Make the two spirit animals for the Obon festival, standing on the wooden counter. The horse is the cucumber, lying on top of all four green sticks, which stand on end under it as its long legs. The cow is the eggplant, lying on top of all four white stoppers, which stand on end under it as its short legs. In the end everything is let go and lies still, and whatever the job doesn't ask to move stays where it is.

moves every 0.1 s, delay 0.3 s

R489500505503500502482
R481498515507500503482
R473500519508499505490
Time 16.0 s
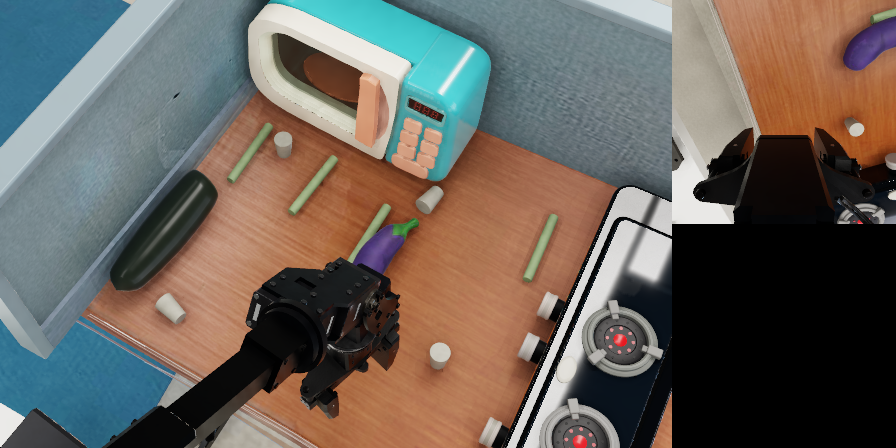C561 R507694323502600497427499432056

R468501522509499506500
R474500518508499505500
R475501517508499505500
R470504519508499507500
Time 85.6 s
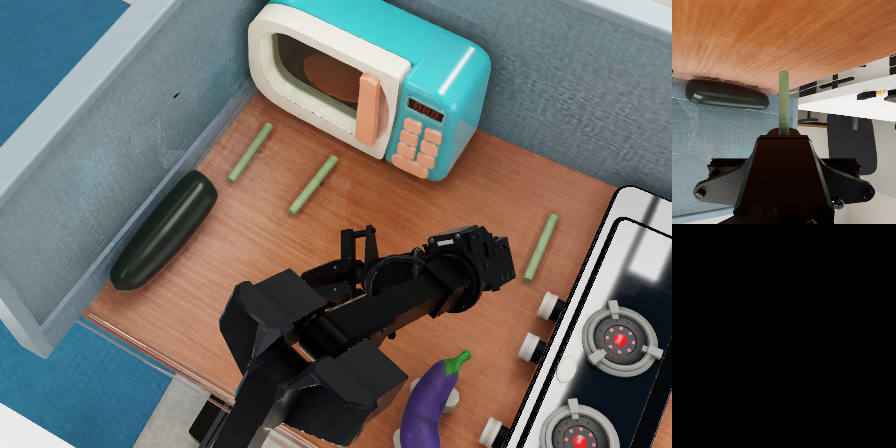C561 R496693342409541504502495600009

R499505501499501500500
R499506501498501500500
R499507501
R500504502
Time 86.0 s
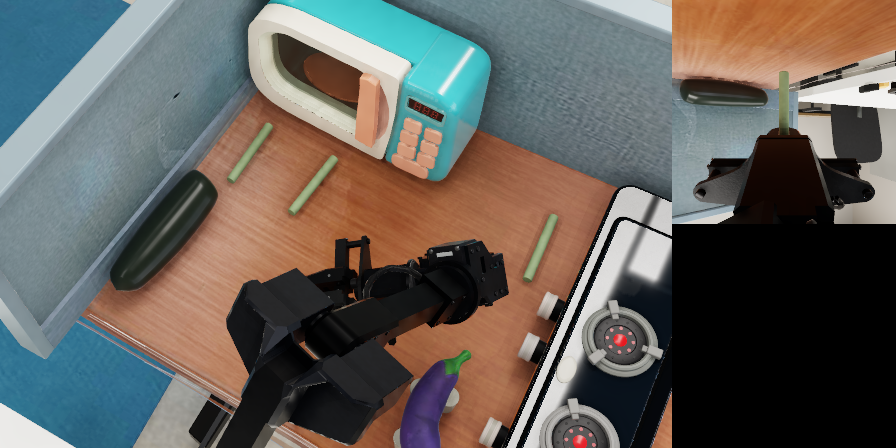C561 R494695341407536504504498600009

R500502502
hold
R500501502
R500501502
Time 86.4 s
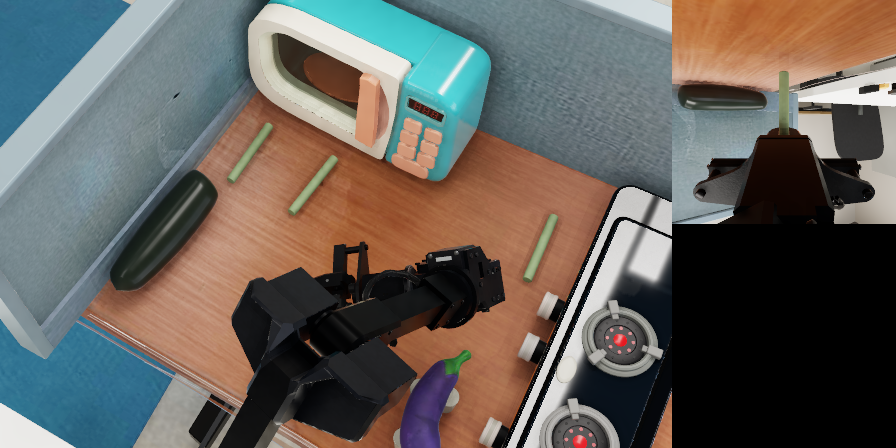C561 R493696341407535504505500600009

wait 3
R498502502
R496504502501499499500
R496503502
R497503501
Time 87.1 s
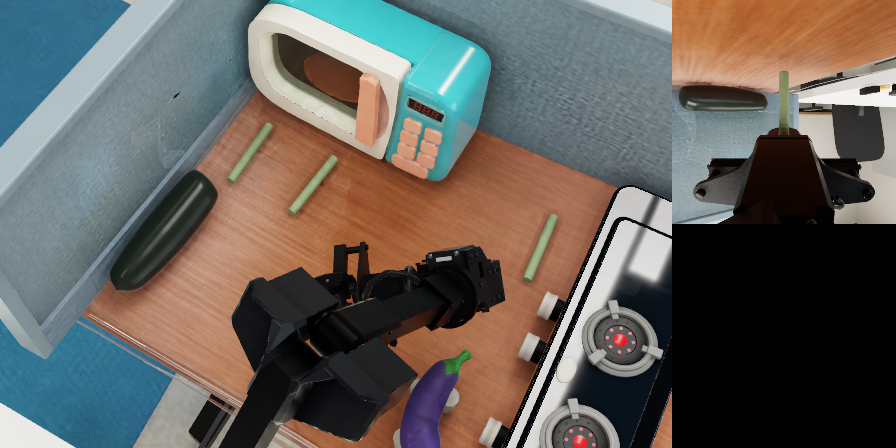C561 R494697341407536505505500600009

R497503501
R498503500
R498503500
R498502500501499500514
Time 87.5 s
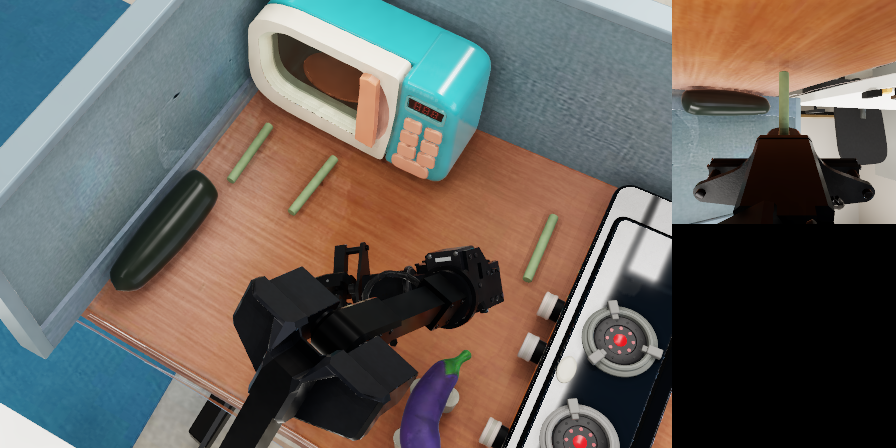C561 R494698342407537506506500600009

R498501500501499500514
R498500500501499500509
hold
hold
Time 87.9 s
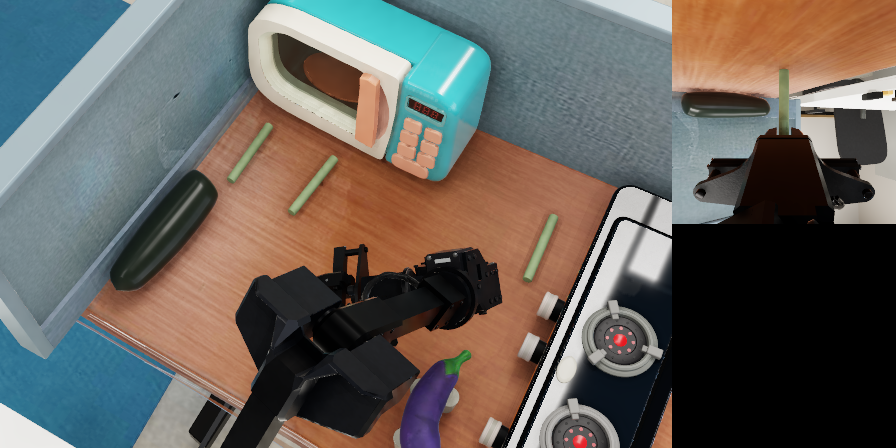C561 R493699342407537506506500600017

hold
hold
hold
hold
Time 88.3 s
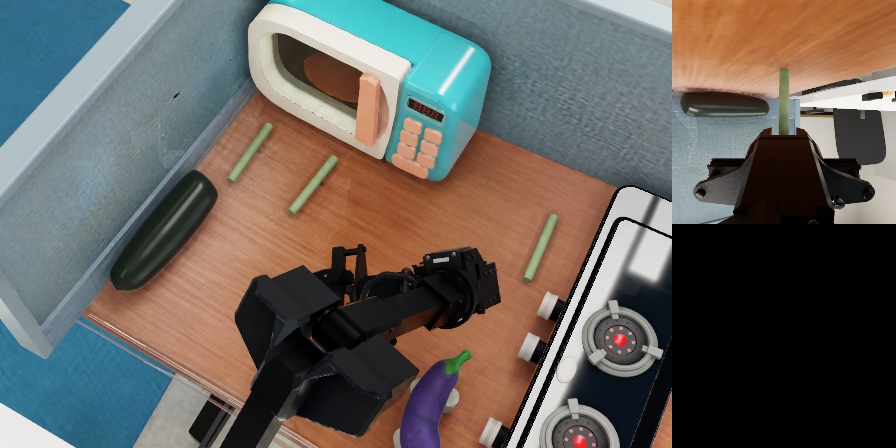C561 R493699342407537505505500600022

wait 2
R508495500500500499500
R515490500500500498500
R513489503502497495506
R508488506503495492506
R505489509506494488500
R504489513509493485500
R500489514509491485500
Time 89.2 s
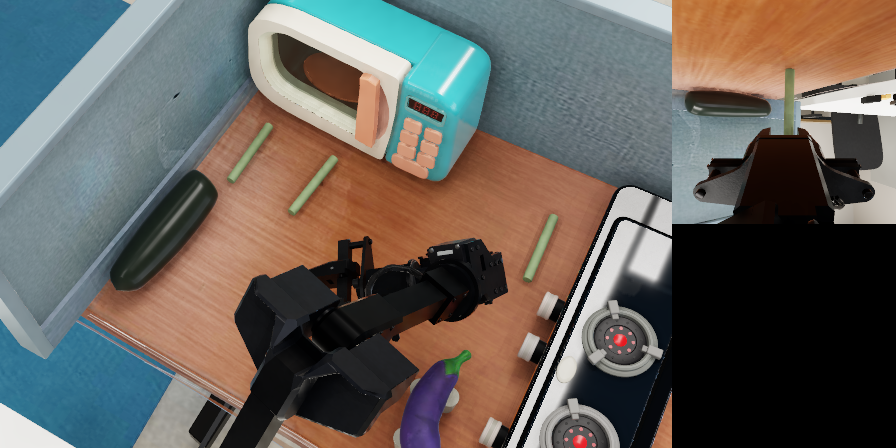C561 R495698343409540504504497600026

R500489514509491485500
R499489514509492484500
R499489515509492484500
R497490515508492485500
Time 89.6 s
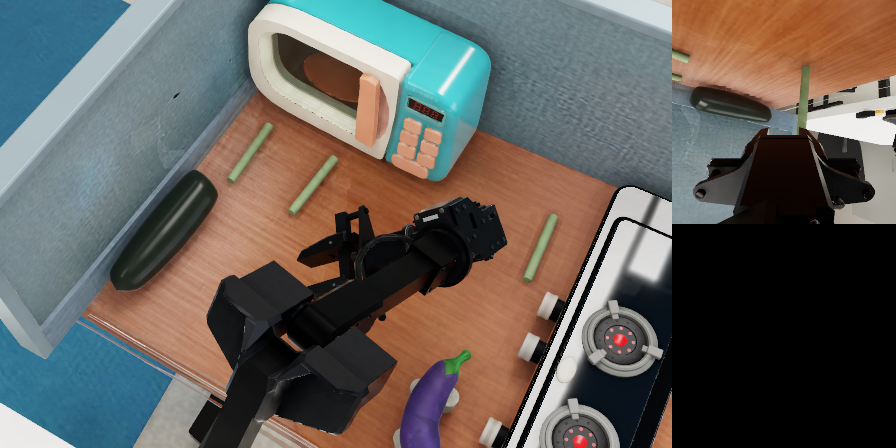C561 R496694347417555499492489599027

R496492515508491485500
R495494514509491485500
R494496515509492484500
R493496515509492484500
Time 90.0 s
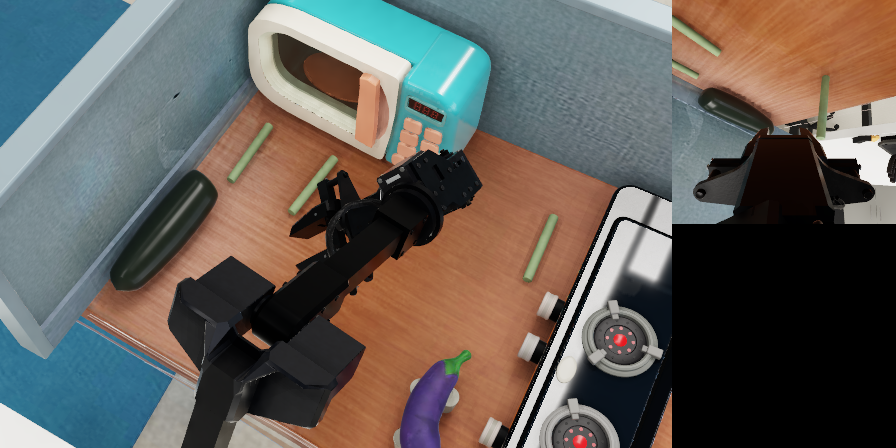C561 R496692352428570498480482596027

R493496514508492485500
R494500512507491486500
R494503511507491486500
R497505511507492485500
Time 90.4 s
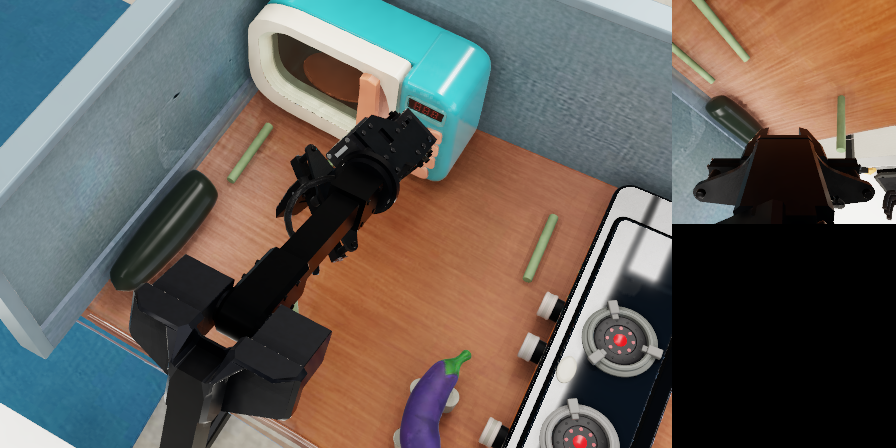C561 R494692359448585499462478590027

R499506512508491485500
R501509512507491486500
R501512511506492486500
R501513511506492486500
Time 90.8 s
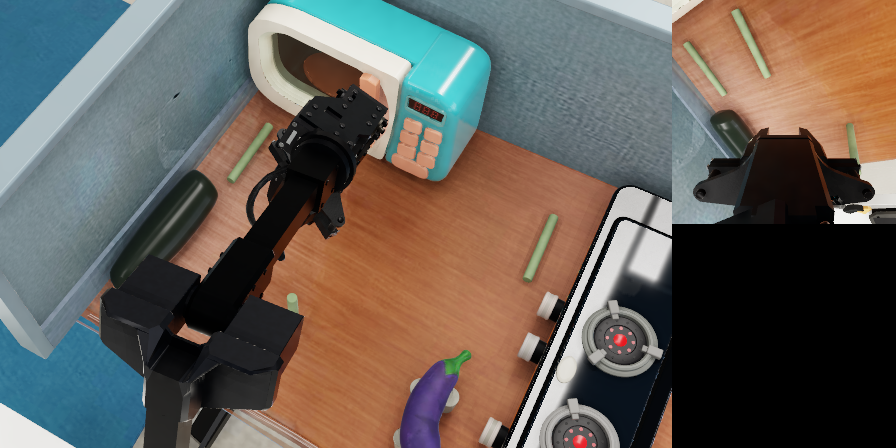C561 R493694365467594505447477582027

R500512511506492486500
R500512511506493486500
R500512511506493486500
R500511511507492486500
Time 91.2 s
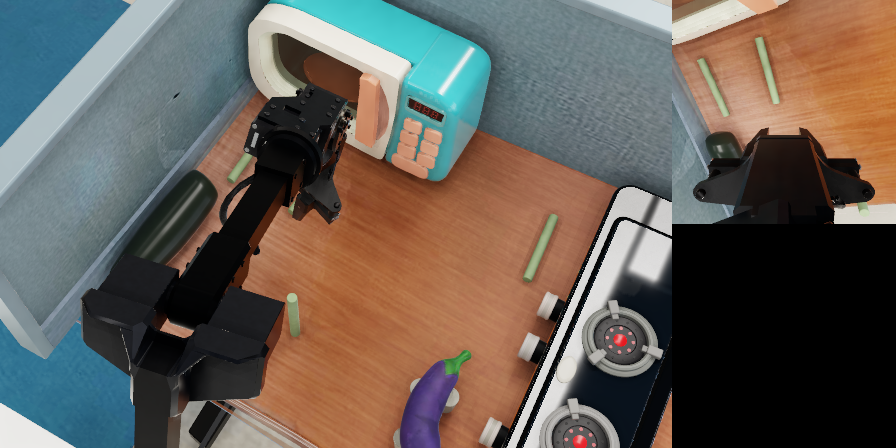C561 R494697370487598513434482572027

R500511511507492486500
R500511509505494488500
R499511506504495491500
R499508504503496494500
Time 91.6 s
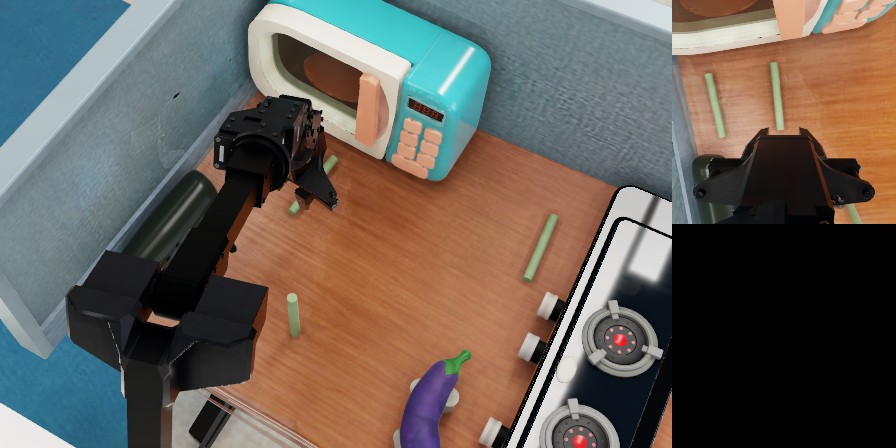C561 R496701375506597524422490562027

R500507502501498497500
R501507502501499497500
R501507502
R500508500
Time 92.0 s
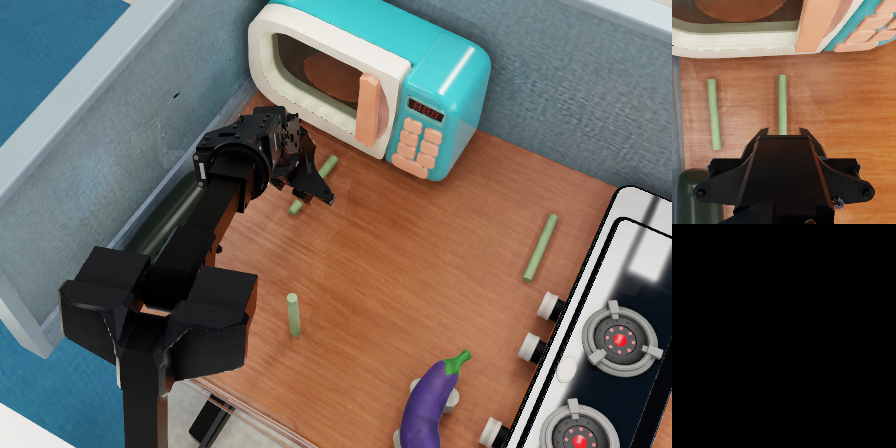C561 R495705378516594530417496556027

R500508500
R501506500
R500504499
hold
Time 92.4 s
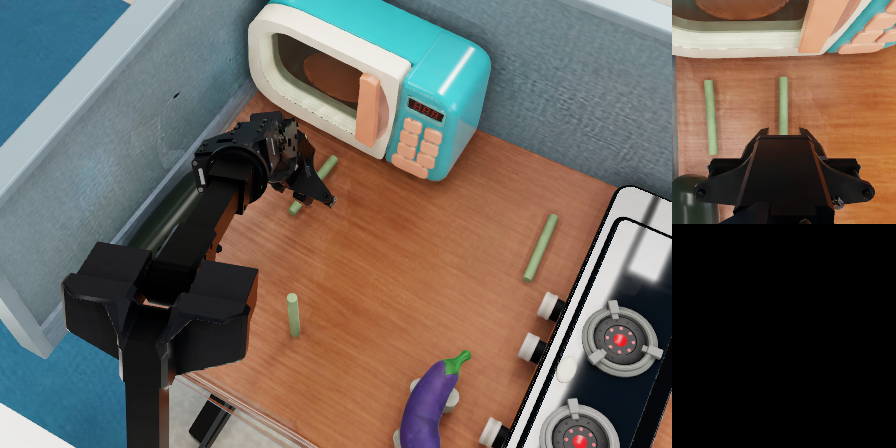C561 R496707379518593531417497555027

hold
hold
hold
R503503500
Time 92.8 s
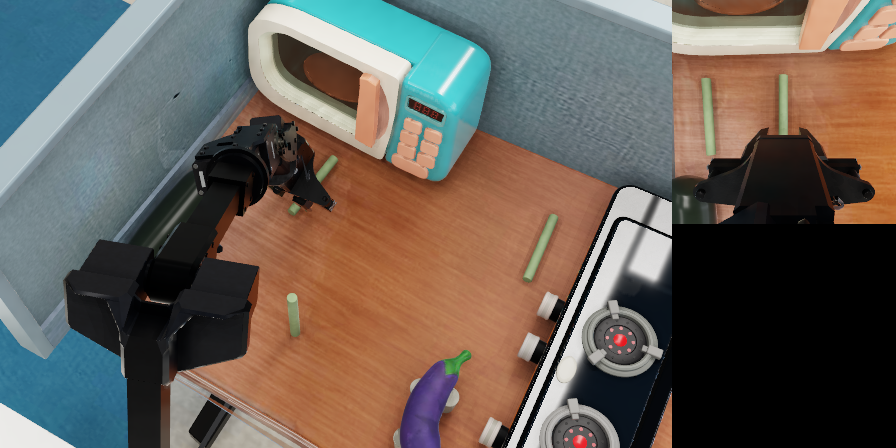C561 R496709379518594531417498555027

R504507499
R504506499
R503506499
R503506499500501500500
R503507499
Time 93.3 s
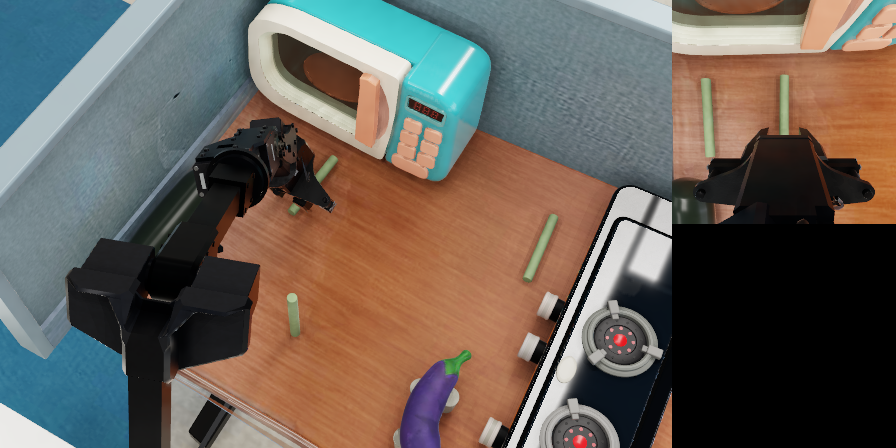C561 R495710379518593531417497555027

R503507498
R503508499
R503506499
R503504498499502500479
